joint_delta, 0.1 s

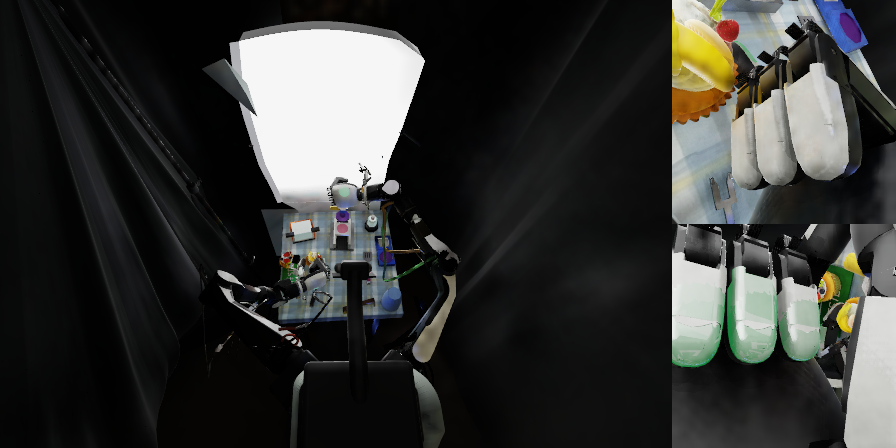R joints 12 -89 104 -124 65 -19, 606 5 316, 49 10 -87, 21 -98 0, 0, tips 50 89 64, 57 73 72, 27 85 -5, 45 78 -12, 57 80 -32. L joints 62 -62 54 -159 50 -34, 423 127 66, 75 2 -66, 2 -100 -2, 60, tips 34 -116 75, 39 -33 83, 18 -76 6, 34 -76 -8, 49 -75 -21. Camera -171 38 1256, 55 -1 -84, -1 -100 0

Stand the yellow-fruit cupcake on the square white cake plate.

Rt500500500i500500500 L410527447504415491456
